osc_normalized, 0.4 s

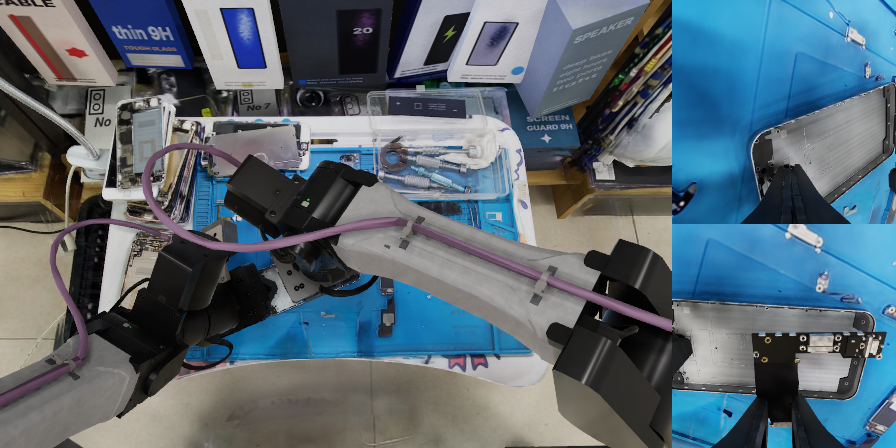R 246 62 47, 2 4 -100, 44 -90 -2, 12. L 234 132 17, 39 -49 -78, 19 -78 59, 0. Camera 80 48 717, 33 -1 -94, -1 -100 0

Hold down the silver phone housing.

[0.000, -0.001, 0.002, 0.000, 0.000, 0.000, 0.82, 0.000, 0.000, 0.000, 0.000, 0.000, 0.000, 1.00]
